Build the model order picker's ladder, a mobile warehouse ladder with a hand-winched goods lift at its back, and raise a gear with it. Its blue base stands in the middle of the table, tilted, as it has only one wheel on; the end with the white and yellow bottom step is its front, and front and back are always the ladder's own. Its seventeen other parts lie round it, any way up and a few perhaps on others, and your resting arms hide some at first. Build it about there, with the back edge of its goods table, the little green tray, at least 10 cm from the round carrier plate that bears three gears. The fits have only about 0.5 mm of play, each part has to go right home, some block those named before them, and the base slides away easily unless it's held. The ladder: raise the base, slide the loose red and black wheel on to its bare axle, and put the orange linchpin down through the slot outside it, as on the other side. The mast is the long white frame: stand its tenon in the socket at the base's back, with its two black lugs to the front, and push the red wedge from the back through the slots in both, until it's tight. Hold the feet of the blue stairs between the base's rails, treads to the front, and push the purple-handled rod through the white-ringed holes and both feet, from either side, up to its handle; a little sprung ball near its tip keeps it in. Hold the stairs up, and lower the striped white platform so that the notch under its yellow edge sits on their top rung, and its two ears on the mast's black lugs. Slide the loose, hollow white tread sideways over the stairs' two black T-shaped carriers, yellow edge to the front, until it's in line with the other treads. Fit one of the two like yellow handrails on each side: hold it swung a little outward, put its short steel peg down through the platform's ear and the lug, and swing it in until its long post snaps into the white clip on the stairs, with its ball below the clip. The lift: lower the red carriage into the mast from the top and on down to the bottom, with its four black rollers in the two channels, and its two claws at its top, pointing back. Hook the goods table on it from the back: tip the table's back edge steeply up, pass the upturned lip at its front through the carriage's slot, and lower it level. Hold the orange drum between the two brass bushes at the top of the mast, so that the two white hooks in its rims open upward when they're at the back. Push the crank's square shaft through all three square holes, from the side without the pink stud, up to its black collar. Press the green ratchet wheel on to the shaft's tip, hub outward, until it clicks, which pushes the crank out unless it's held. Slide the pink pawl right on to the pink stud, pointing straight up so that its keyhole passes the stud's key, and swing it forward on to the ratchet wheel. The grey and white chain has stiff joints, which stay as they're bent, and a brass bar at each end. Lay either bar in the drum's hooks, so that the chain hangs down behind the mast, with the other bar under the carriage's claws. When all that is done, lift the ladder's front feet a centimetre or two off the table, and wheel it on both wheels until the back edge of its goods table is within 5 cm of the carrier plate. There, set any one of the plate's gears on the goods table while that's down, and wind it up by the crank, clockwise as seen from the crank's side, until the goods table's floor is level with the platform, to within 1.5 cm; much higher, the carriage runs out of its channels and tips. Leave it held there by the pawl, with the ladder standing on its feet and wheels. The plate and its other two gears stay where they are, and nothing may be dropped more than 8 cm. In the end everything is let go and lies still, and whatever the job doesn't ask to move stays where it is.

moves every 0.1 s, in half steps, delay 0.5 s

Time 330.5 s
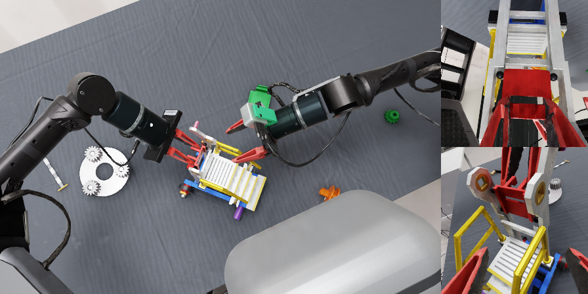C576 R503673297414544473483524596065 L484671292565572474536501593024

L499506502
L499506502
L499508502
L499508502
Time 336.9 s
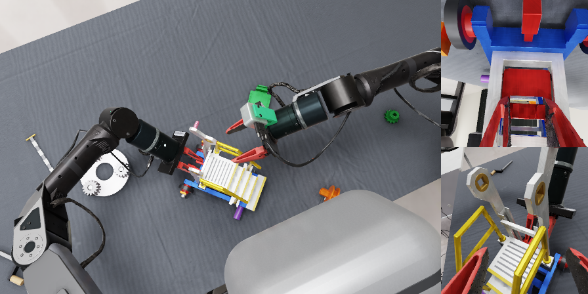C576 R503673297414544473483524596065 L484709292565572475536501593024

L500506500
L500504500
hold
hold
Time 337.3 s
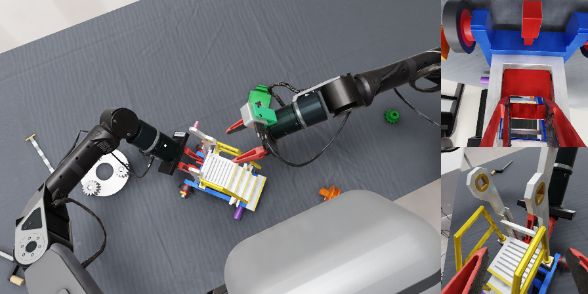C576 R503673297414544473483524596065 L484710292565572475536501593024

hold
hold
R502500505506494496500 L500502500500500500514
R505500509512486492500 L500502500500500500507
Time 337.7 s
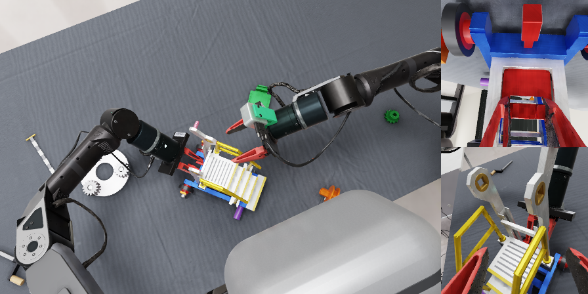C576 R503673297414544473483524596065 L484711292565572475536501593024

R506500520513484491500 L500502500500500500505
R506500525511482490500
R508500530511484490500
R504498520507490494500
R503500517506490496500 L494494504
R508504521509488495500 L489490504
R508502530510488493500 L487488505
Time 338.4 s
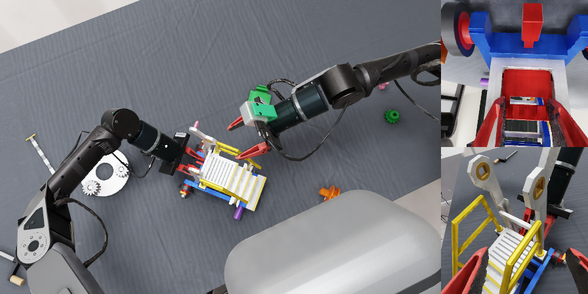C576 R505673300420551468473517595065 L484711292565571474536501593031

R509502528510486492500 L486486507
R501502516504492495500 L490488507
R502502514504492495500 L488482508
R507506519507488494500 L482478510
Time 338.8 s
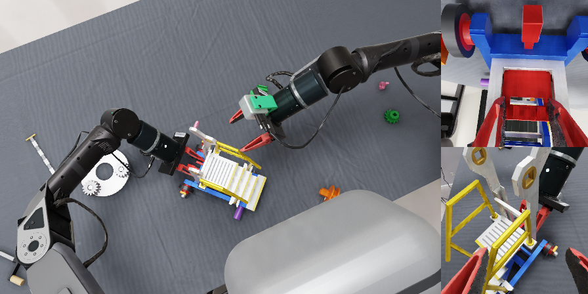C576 R507674305425556465465512593065 L483711292565571474536501593031

R506506525509490495500 L476472513
R506506525509490495500 L474472513
R506506520507488494500 L475474511
R505506522507488494500 L485484509
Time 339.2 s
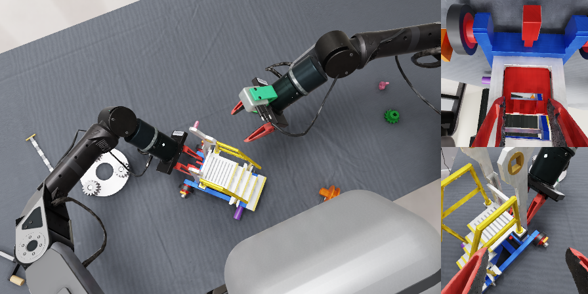C576 R509675309431561462458509590065 L482709292565571474536501593031

R507508523508488493500 L491492505
R506508525508488493500 L497494503
R506508525509488495500 L497496503
R503506521509490495500 L497496503
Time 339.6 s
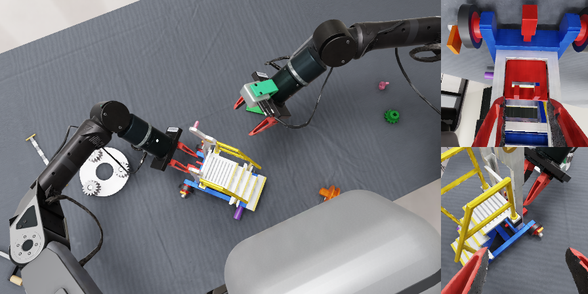C576 R511676314436566461451505587065 L479705294565571474537501593031

R506508520507490494500 L497496501
R505510522507488494500 L497496501
R507512523507488494500
R507512523509488495500
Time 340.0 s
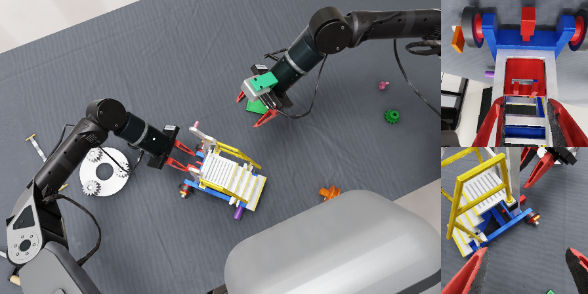C576 R513678319442571460444502583065 L478705294565571474536501593031

R506510520507490494500
R505512522507490494500
R505514522509488495500
R505514522510488493500
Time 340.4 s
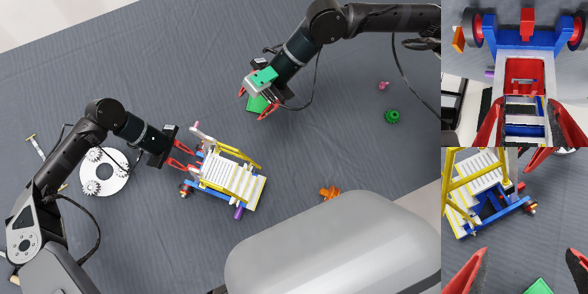C576 R515681324449576460438500578065 L478704294565571474536501593031

R506516520508488493500
R505516522507488494500
R502510514506492496500
R503512512506494496500
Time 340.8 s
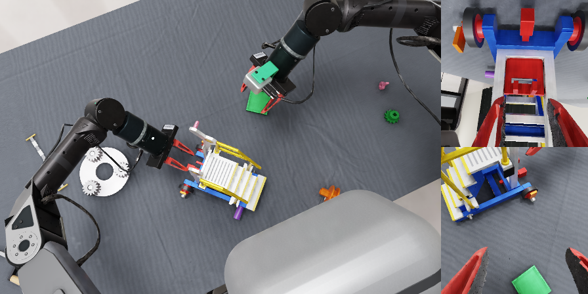C576 R517683328454579460432498573065 L478704294565571474536501593031

R506516516507490494500
R508520521507488494500
R506520520507488494500
R505522518507488494500
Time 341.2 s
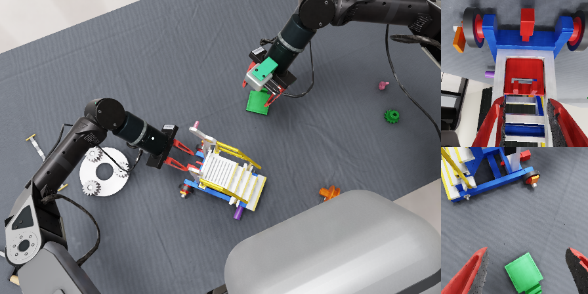C576 R518686333460583461427497568065 L478704294565571474536501593031

R502518510504492495500
R503518508504494495500
R507522514507490494500
R508526517507488494500
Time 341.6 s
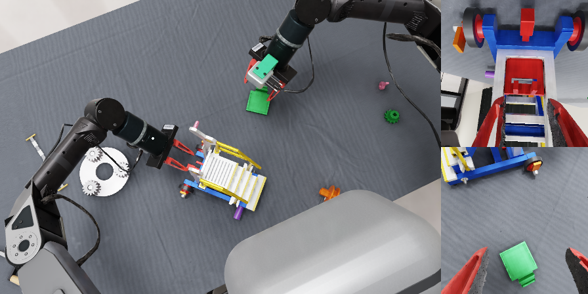C576 R520688337466587464422495562065 L478704294565571474536501593031

R506526516505488494500
R507526514505490494500
R504520511504492495500
R505522509504492495500
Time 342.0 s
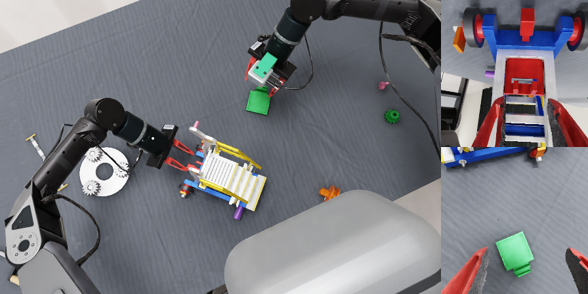C576 R521691341470589466418495557065 L478704294565571474536501593031

R505526513505490494500
R506530511505490494500
R506528511507490494500
R505528513507488494500
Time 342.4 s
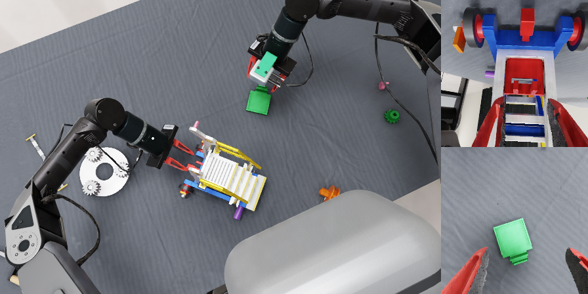C576 R523695344476592468414495551065 L478704294565571474536501593031

R505526513505490494500
R503528508504492495500
R504530506504492495500
R505532509504492495500
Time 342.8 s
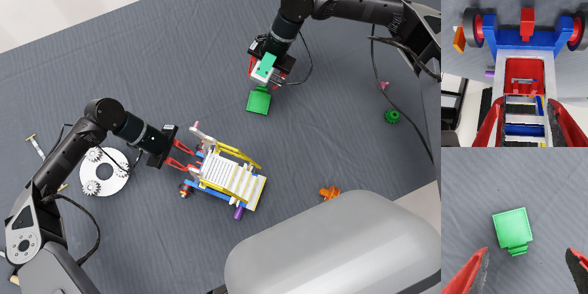C576 R524699348481594472411495545065 L478704294565571474536501593031

R505528509504492495500
R504526506504492495500
R503524503504492495500
R503524503502494496500
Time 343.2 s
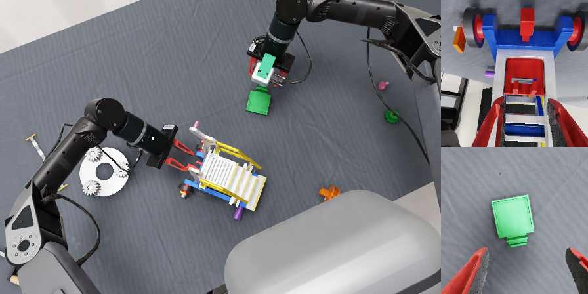C576 R526703351485596475408496539065 L478704294565571474536501593031

R501522503502494496500
R502516501
R501516498501496498500
R501516498
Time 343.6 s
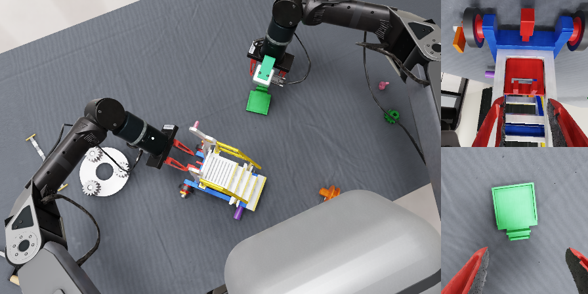C576 R527708353489597478406497534065 L478704294565571474536501593031

R501518498501498498500
R500518496
R500516496501496498500
R499514497
